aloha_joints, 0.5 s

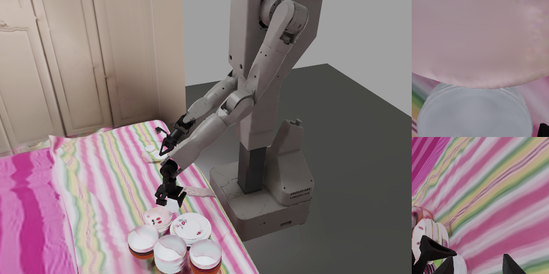R joints 5 5 14 71 -48 -12 3, 548 27 153, 78 43 -45, -11 -62 -78, 35. L joints 25 -1 16 -36 47 43 -46, 577 282 44, 0 0 -100, 74 -68 0, 89. Torso joints -240. Base. Camera 892 1557 1315, -30 -77 -56, -93 36 0
[0.430, -0.022, 0.288, -0.621, 0.827, 0.753, -0.797, 0.99, 0.092, 0.079, 0.242, 1.243, -0.845, -0.217, 0.054, 0.39, -0.240, 0.000, 0.000, 0.000]

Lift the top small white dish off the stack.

[0.430, -0.022, 0.287, -0.621, 0.825, 0.753, -0.796, 0.81, 0.092, 0.079, 0.242, 1.243, -0.845, -0.217, 0.054, 0.40, -0.240, 0.000, 0.000, 0.000]
